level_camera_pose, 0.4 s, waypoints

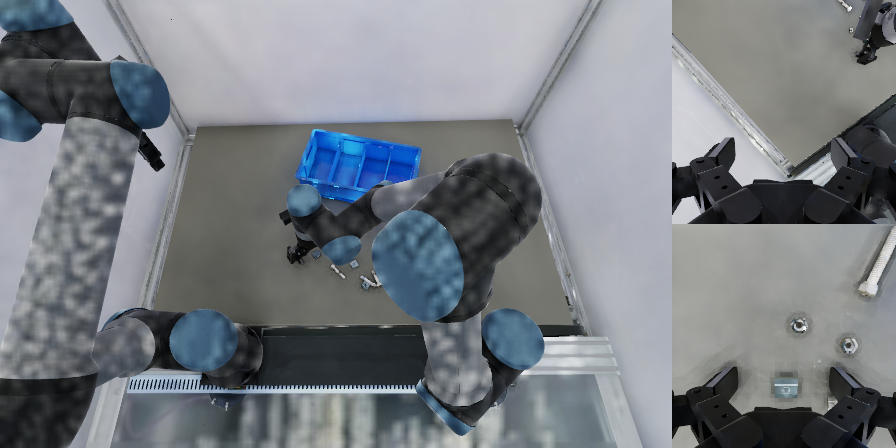R -97 964 435, 0 100 1, 84 0 54, 85. L -396 552 465, 2 100 1, 77 -1 -64, 85. Camera 967, -3 88 48, 100 4 0
R476741359500600501584500554085 L401638366502600501577499436085

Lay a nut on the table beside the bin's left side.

R476736359500600500584500554045
